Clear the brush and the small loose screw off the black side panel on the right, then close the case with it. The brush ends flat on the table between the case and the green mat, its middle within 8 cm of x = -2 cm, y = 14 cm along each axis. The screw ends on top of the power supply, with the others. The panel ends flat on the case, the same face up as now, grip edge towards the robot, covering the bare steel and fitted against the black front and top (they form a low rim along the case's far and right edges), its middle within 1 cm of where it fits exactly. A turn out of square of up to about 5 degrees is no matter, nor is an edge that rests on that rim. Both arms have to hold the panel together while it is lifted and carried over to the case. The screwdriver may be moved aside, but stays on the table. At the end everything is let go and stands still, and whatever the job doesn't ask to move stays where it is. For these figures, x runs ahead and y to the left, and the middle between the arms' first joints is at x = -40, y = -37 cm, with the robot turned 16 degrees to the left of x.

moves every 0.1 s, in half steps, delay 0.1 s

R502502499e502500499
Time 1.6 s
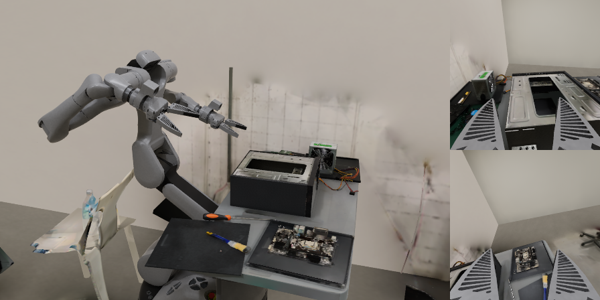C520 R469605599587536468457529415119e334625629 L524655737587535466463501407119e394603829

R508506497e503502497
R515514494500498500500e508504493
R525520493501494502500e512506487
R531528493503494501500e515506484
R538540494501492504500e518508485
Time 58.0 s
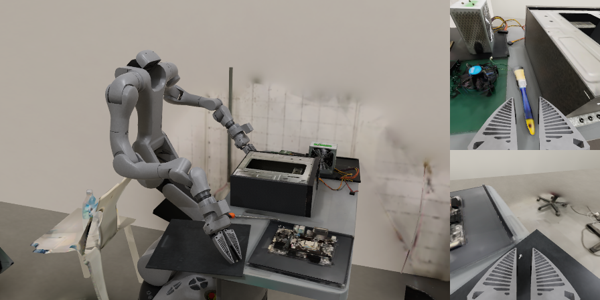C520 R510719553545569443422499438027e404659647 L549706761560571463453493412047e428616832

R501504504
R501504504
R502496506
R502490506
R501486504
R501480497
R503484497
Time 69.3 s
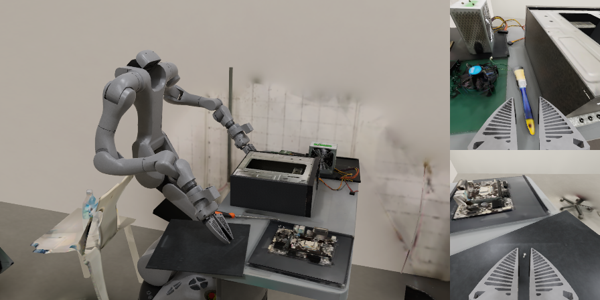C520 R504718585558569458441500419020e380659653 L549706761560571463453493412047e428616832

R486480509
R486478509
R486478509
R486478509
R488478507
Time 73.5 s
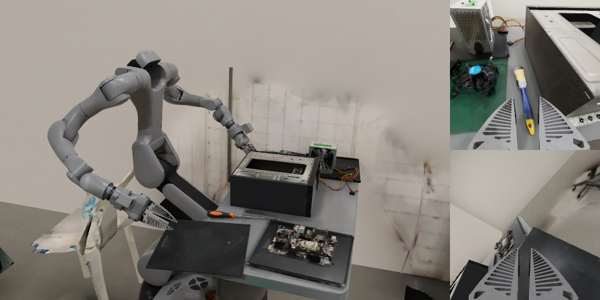C520 R452690563590535474457578455020e337637655 L549706761560571463453493412047e428616832

R420564478533532458500e547540540
R416564491531534457500e551538539
R419564504528534460500e552536536
R425560515525532463500e551532534
R434552524522530466500e546526528
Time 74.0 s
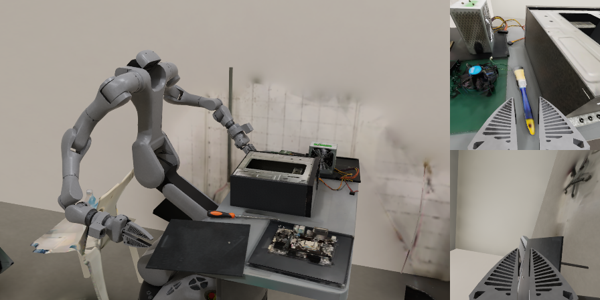C520 R431704560589510455482598487020e348646664 L549706761560571463453493412047e428616832

R447546530517524472500e541520523
R461536527511518479500e532516516
R482524520508510486500e521510509
R498510507504504494500e511504507
R505502502
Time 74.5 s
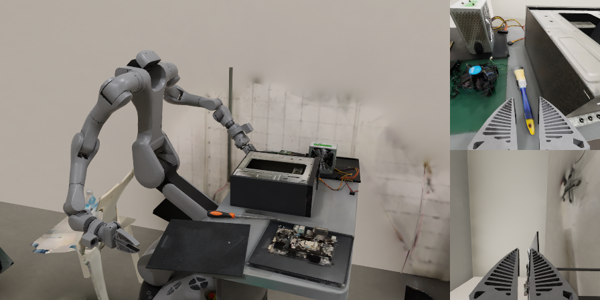C520 R419713565581500441500600500020e355650668 L549706761560571463453493412047e428616832

R505500502
R505498502
R505500502
R504500500
R504500500
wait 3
L507496502498500501500e499506498
L528480507489496500500e496524489
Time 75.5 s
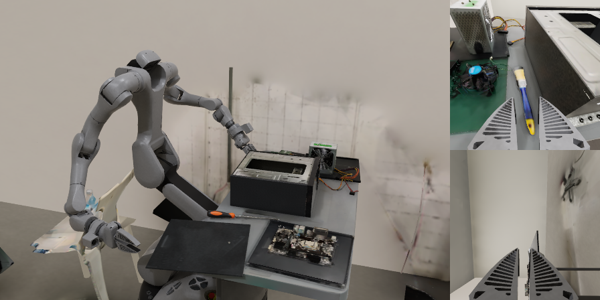C520 R420713565581500441500600500020e356650669 L549706761560570462453493412047e428617831

L554460512480490497500e493548475
L572444510469486497500e496572459
L576428498459486498500e505590443
L573414479446488499500e515600426
L566404454436490500500e529602411
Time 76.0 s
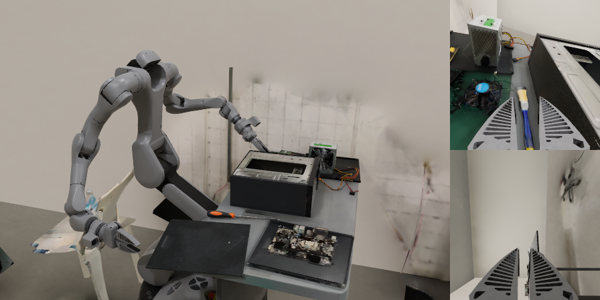C520 R420713565581500441500600500020e356650669 L562693761564559451460471413047e428631822

L557398434432494500500e542594401
L546390421431500498500e548580399
L533394422435502498500e549562407
L523410434448504498500e542544423
L514440457467504497500e529524451
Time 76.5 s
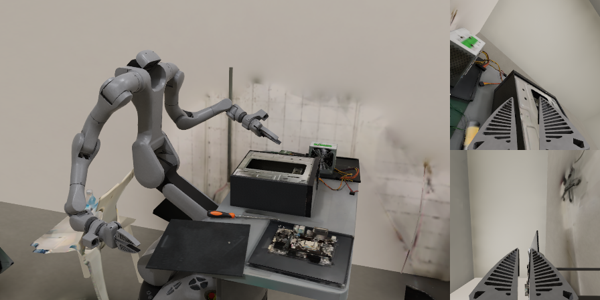C520 R420713565581500441500600500020e356650669 L572668746565524428461429442047e436650801

L508474482487502499500e513510478
L503496497
hold
hold
hold
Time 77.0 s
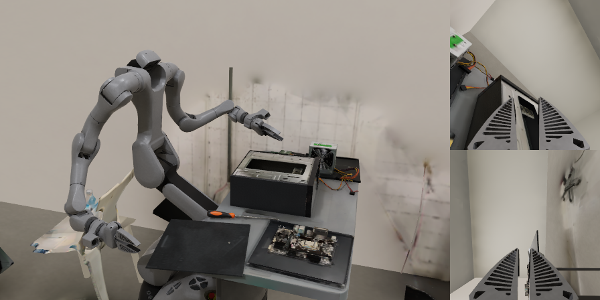C520 R420713565581500441500600500020e356650669 L574662742564515425460424450047e440653795

L500502496e500502496
L504504477500502500500e508502493
L507504450500506500500e517504489
L511506426498510501500e528504483
L511506402498512501500e535504479
L509506379500516500500e542504474
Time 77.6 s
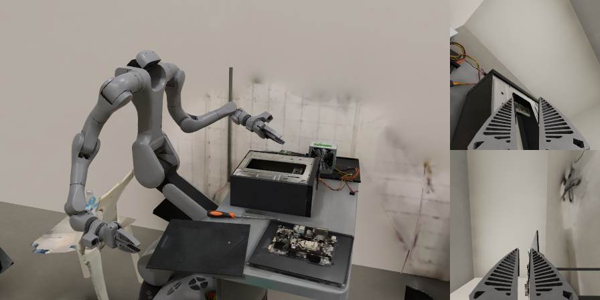C520 R420713565581500441500600500020e356650669 L574664729559516421458423453047e444653793

L506502359499518498500e550502469
L500502344501520497500e555500465
L490500329503524497500e559496459
L480498320505526496500e566494454
L467494312507526495500e567490450
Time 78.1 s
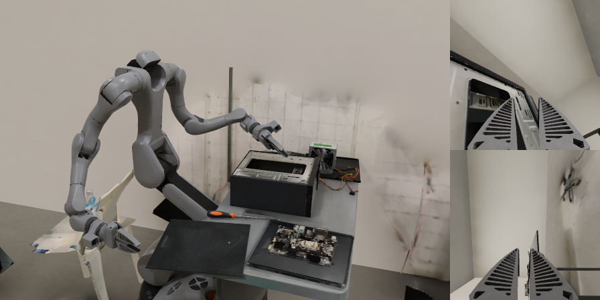C520 R420713565581500441500600500020e356650669 L571667688542517411448424461047e457653784

L454496310510526492500e565486446
L440496309511528490500e566482442
L427500314514530486500e565476440
L418506323516530486500e564472436
L411512339517528483500e557468436
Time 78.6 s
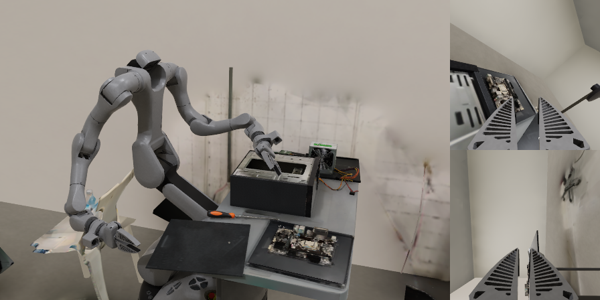C520 R420713565581500441500600500020e356650669 L553669638518525405433432469047e473649769

L404522354520528480500e554466438
L404530371521528477500e550462439
L406538390522526473500e544460441
L413546408521524471500e537460444
L422552428521522471500e534460447
